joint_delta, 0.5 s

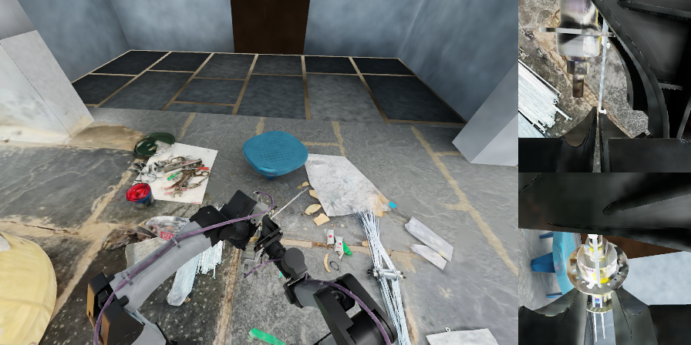R joints 29 90 22 76 -11 -86, 363 -54 221, 76 63 14, -8 -12 99, 22. L joints -40 94 90 -56 1 -1, 285 4 208, 37 -33 -87, -64 -77 2, 2. Camera -44 -53 876, 70 2 -71, 3 -100 0

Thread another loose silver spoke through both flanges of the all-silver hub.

R508500501495491500478 L500503508513505497500
